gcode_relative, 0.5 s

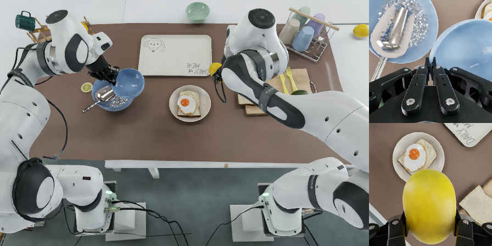R 374 -130 301, 16 20 -97, 72 -70 -2, 51. L 394 293 237, -1 -21 -98, -12 -97 21, 6. Camera -195 -18 1129, 42 2 -91, 1 -100 -2

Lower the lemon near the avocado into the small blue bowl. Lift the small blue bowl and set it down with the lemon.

T1 G91 G1 X13.3 Y142.9 Z5.8 A1.3 B-2.8 C7.8 S11.3
T2 G91 G1 X16.9 Y-48.5 Z-0.7 A0.3 B0.0 C0.2 S0.0
